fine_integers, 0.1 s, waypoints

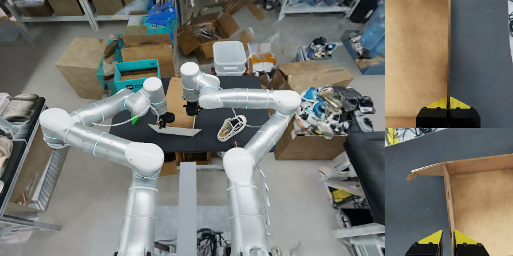R 699 -5 132, -1 -4 -100, 23 97 -4, 13. L 630 206 89, -1 0 -100, -99 13 1, 2. Camera -117 -18 1266, 53 2 -85, 0 -100 -2
69923,-460,13203,-3697,-31156,654,1274,63034,20626,8871,20692,-23564,-83,242

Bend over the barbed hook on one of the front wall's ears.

68701,-1222,13828,-5877,-30883,618,0,63003,20628,8851,20670,-23625,-35,0
